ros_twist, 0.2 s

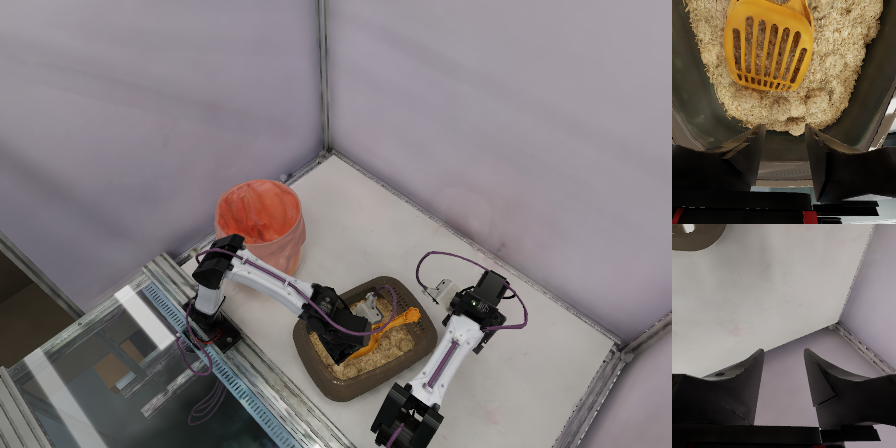R 404 -297 210, 42 4 -91, 91 -4 42, 51. L 171 -37 91, 32 -8 -94, -24 -97 0, 53. Camera -155 -346 1200, 44 42 -79, 69 -72 0

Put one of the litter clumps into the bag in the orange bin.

right_twist: {linear: {x: -0.003, y: -0.046, z: 0.001}, angular: {x: 0.02, y: -0.01, z: -0.13}}
right_gripper: {position: 0.051}
left_twist: {linear: {x: -0.002, y: -0.001, z: 0.000}, angular: {x: 0.00, y: 0.00, z: 0.00}}
left_gripper: {position: 0.054}
